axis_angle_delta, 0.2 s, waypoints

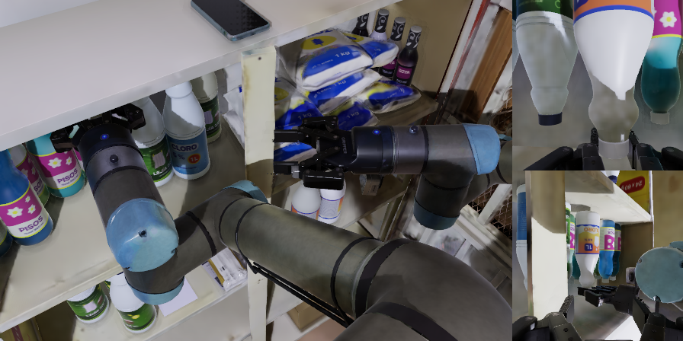R 422 145 206, 58 81 -7, -82 58 0, 65. L 633 367 259, 99 -9 -5, 9 100 0, 30. Camera 20 443 712, 57 -36 -74, -54 -84 0

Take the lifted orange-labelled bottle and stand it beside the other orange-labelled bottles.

right position: 0.0 1.6 0.0; rotation: -0.01 -0.09 1.00 0.7; gripper: 6.6
left position: -1.6 0.0 -0.1; rotation: 0.05 0.02 1.00 1.4; gripper: 0.0
